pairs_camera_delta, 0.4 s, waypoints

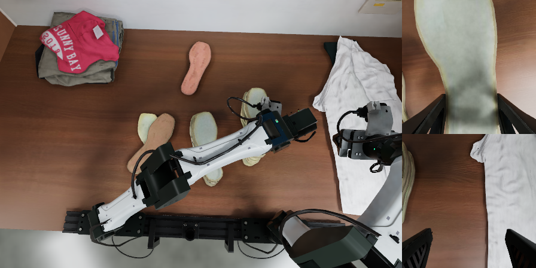R 396 14 627, 1 -15 99, 100 2 0, 80. L 181 -5 735, 8 -9 99, 98 18 -6, 55. Camera 810, 0 -31 -95

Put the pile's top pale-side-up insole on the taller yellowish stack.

R: position x=+0 y=+0 z=+0 rotation rx=+0.0 ry=+0.0 rz=+0.0 grip=-1 | L: position x=+0 y=-1 z=+3 rotation rx=+0.3 ry=-0.4 rz=+0.4 grip=-6
